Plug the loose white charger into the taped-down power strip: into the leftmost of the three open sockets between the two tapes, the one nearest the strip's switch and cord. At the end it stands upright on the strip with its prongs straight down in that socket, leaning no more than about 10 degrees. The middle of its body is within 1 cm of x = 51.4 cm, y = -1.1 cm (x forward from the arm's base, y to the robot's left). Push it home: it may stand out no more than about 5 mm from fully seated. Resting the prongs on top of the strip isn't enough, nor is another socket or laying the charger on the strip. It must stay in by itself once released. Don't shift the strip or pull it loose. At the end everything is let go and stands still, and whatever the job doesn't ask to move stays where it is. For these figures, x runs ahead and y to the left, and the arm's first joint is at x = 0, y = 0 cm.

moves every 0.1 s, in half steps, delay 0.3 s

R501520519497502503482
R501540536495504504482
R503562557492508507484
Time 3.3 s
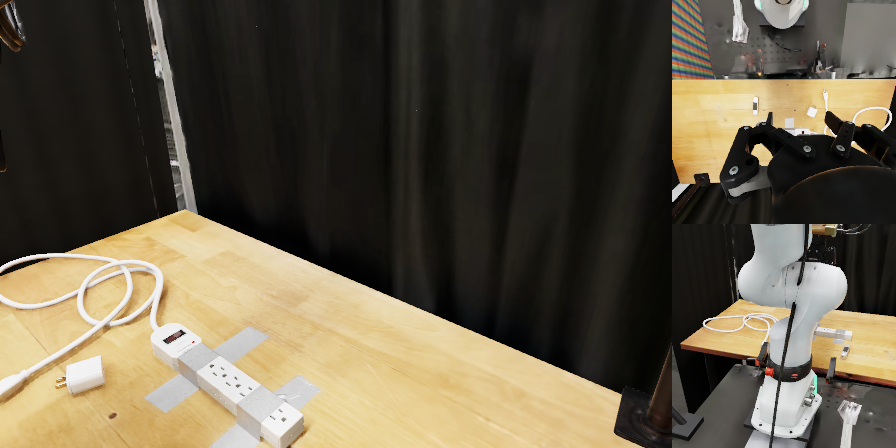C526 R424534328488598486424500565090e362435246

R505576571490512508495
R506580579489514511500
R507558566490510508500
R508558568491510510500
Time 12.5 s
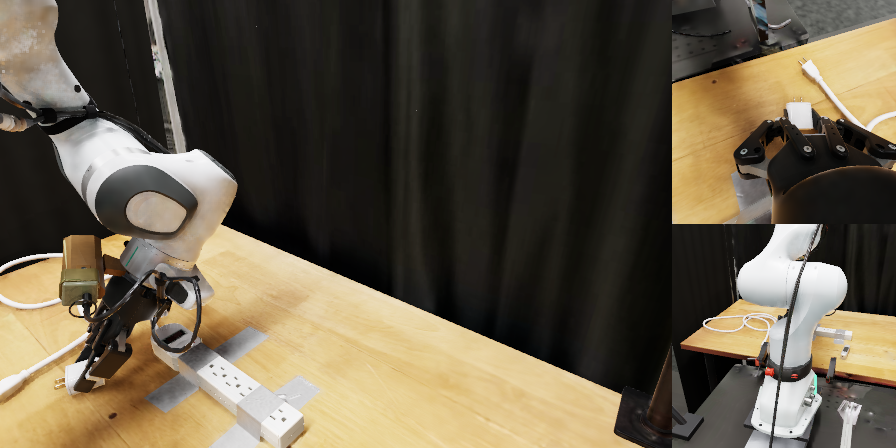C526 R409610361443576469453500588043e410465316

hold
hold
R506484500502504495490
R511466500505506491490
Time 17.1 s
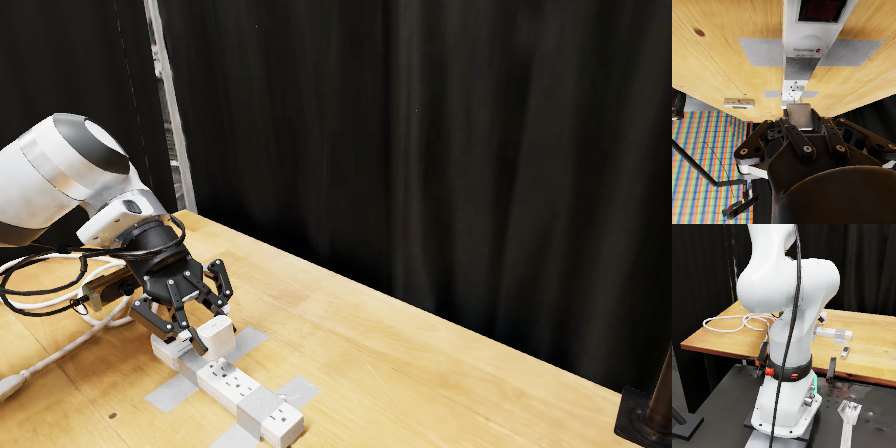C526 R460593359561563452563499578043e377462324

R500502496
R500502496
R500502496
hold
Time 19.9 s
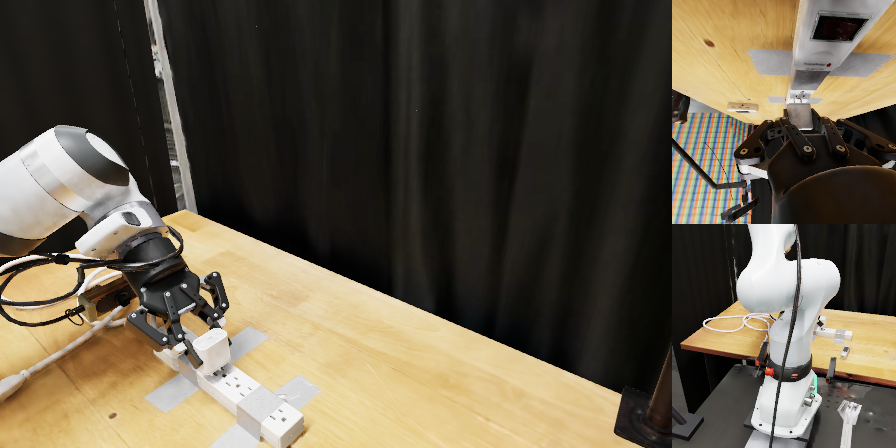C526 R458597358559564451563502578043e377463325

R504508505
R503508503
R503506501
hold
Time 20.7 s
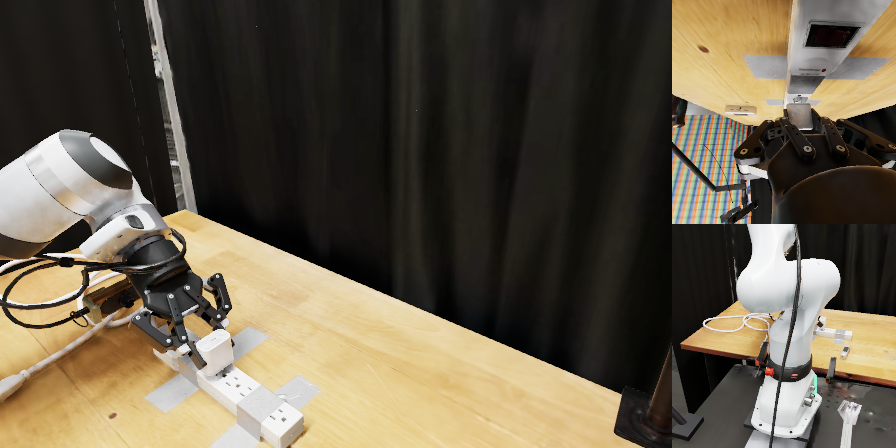C526 R459599359559564451563501578043e377465326

R500526500
R500530500
R500532500
R500536500
R500540500
R500544500
R500546500
R500550500
R500500500
hold
R500496500
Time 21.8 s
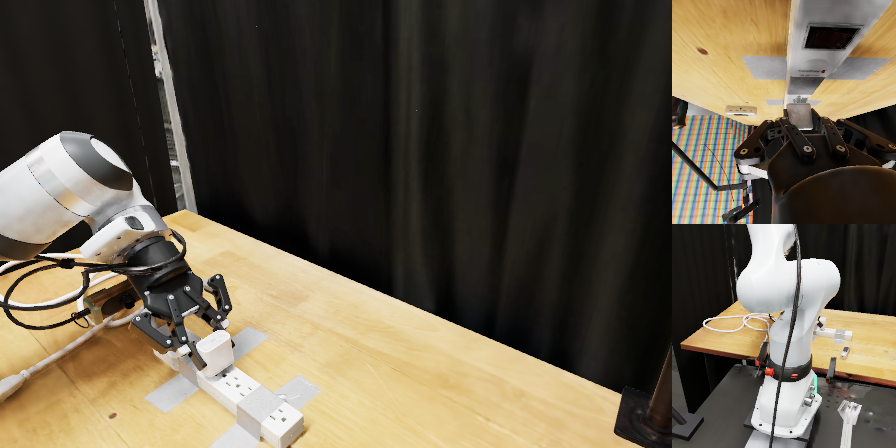C526 R459599359560564451563500577043e377465327

R497496499
R497494499
R495492498
R494490496
R492490497
R491488495
R491488495
R491496495
R491506495
R491510495
R491514495
R491516495
R491520495
R491524495
R491528495
R491532495
R491536495
R492540497
R491542495
R491544495
R491544495
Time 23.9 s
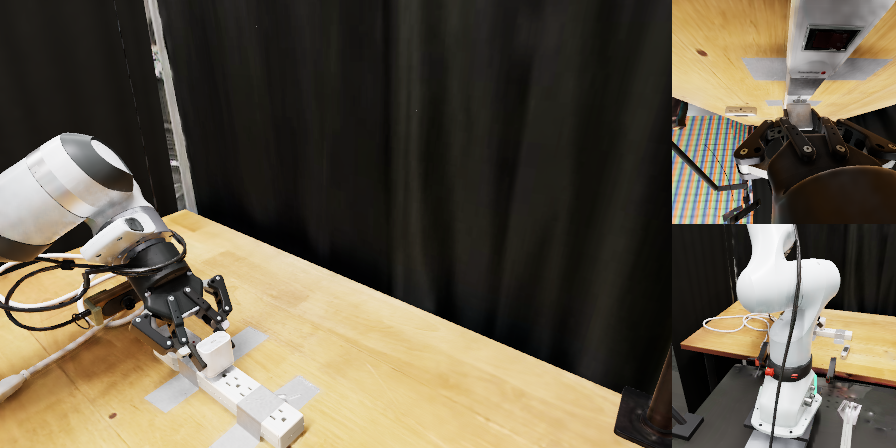C526 R459600359560563451564500577043e377466327

R491542495
R493542494
R500500500500500500490
hold
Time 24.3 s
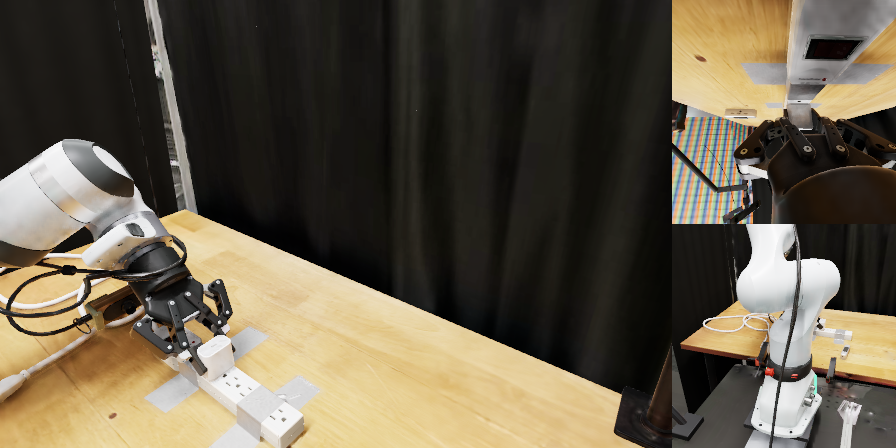C526 R459601359560563451563500577043e377467328

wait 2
R500500500500500500537
R500500500500500500537
R500500500500500500537
R500500500500500500530
R499498498500500500520
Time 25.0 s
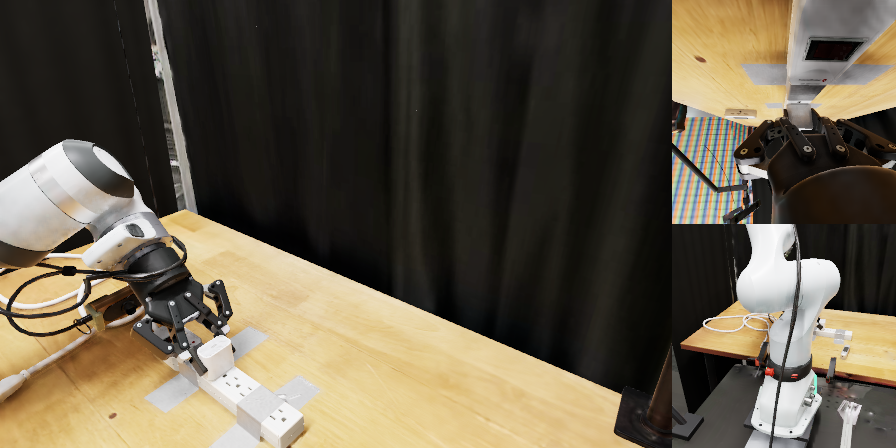C526 R459601359560563451563500577046e377467328

R499496498500500500511
R497496499
R497496499
R497496499
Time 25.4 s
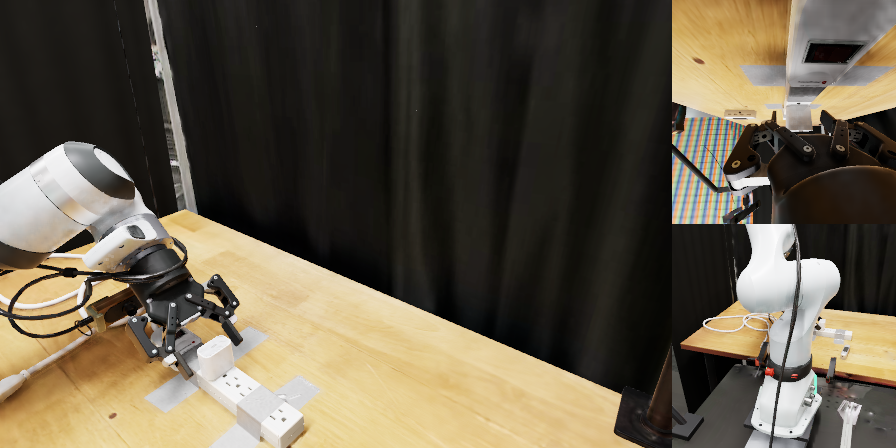C526 R459602359560563451563500577079e377468329

R497496499
R497496499
R497496499
R497496499
R497496499
R497496499
R497496499
R488484507
R476474516
R460444529
R446418537
R439384542
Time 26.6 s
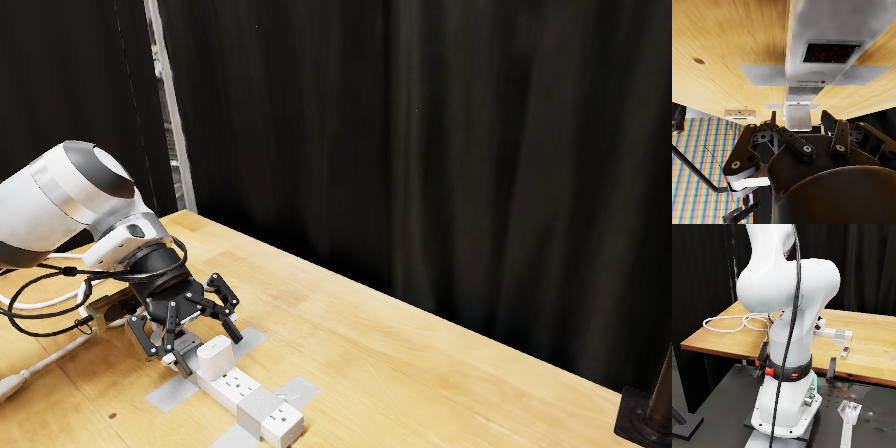C526 R458601360560563451563499578080e376466328

R437362542
R455392527
R474434510496500506500
R490474496495500504500
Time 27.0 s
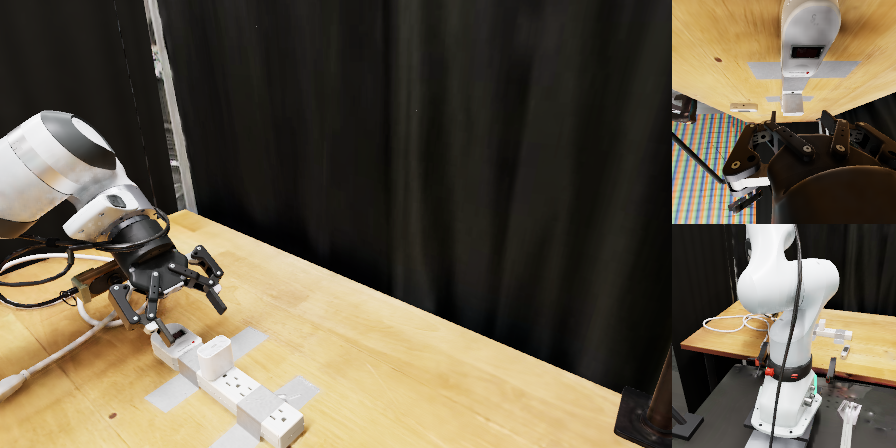C526 R451588367561562452564497577080e374461324

R499498487493500505500
R500506485493500503500
R501506487493500503500
R501504493494500502500
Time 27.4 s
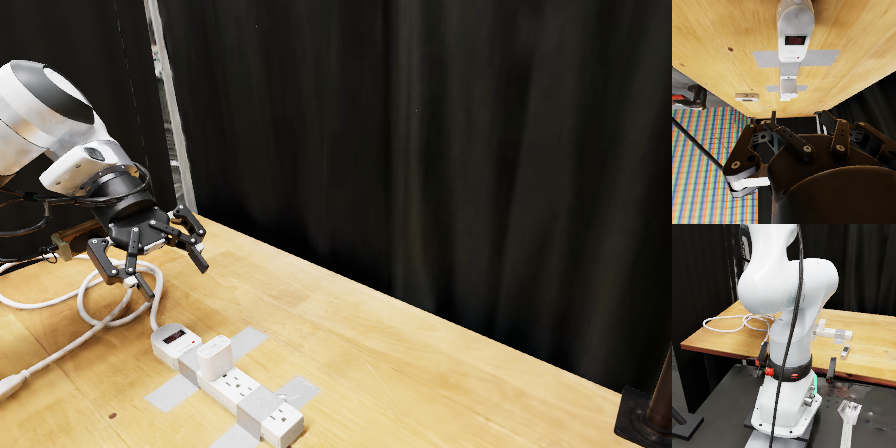C526 R448579370561564453564496577080e372456319

hold
hold
hold
R501502504
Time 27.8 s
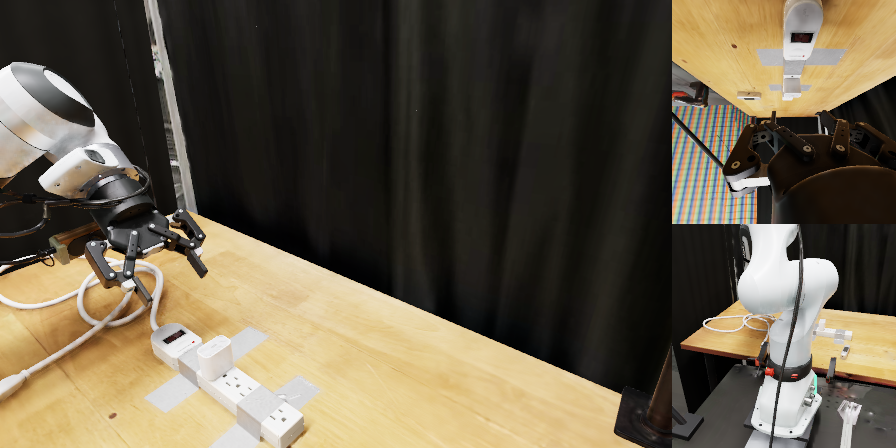C526 R448579368560563451564499577080e373456319

R501500504
R502500506
R502500506
R501500504
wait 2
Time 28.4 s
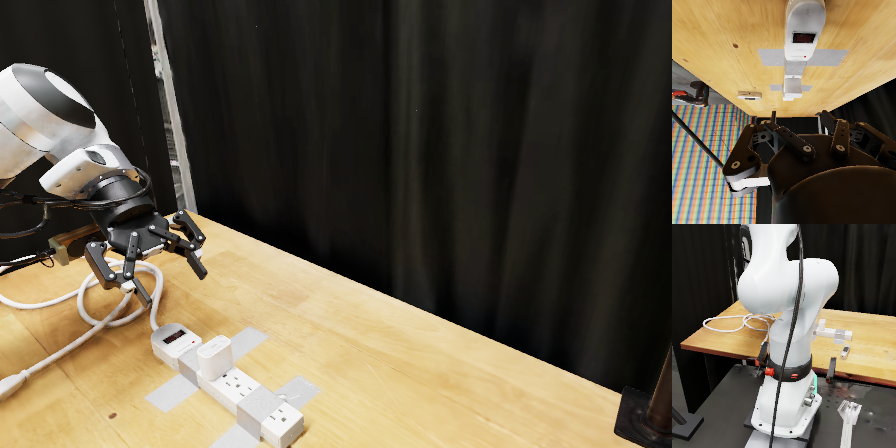C526 R448580368560563451564500577080e373456319

hold
hold
hold
hold
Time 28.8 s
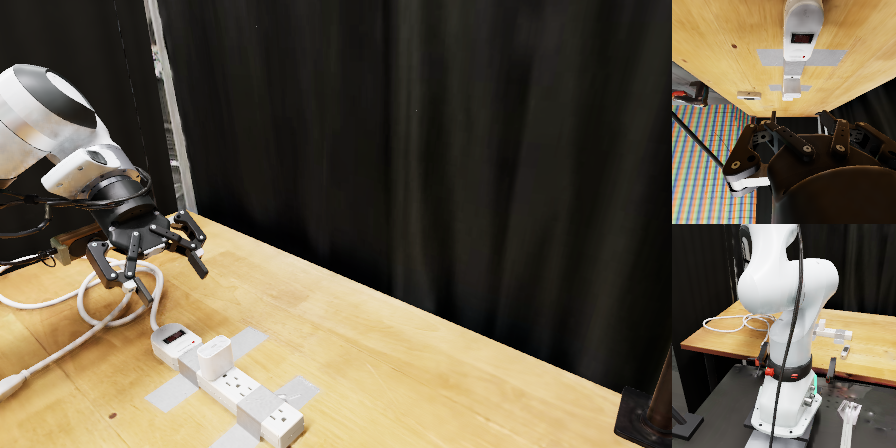C526 R448580368560563451564500577080e373456319

hold
hold
hold
hold
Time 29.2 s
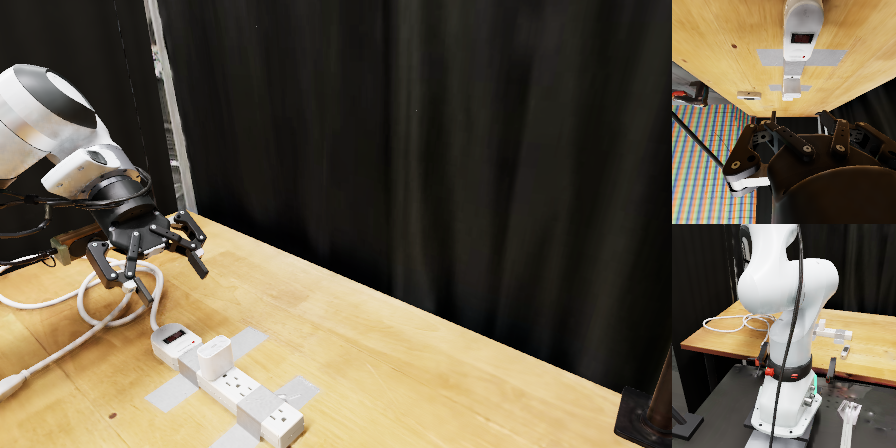C526 R448580368560563451564500577080e373456319

hold
hold
hold
hold
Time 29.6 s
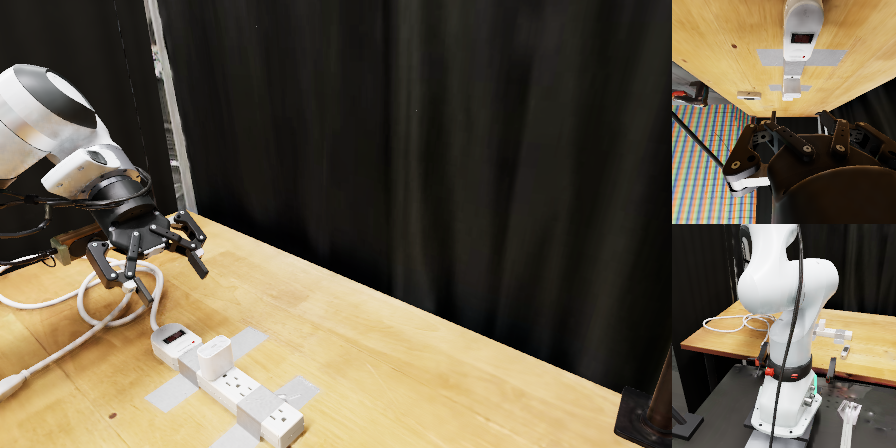C526 R448580368560563451564500577080e373456319

done
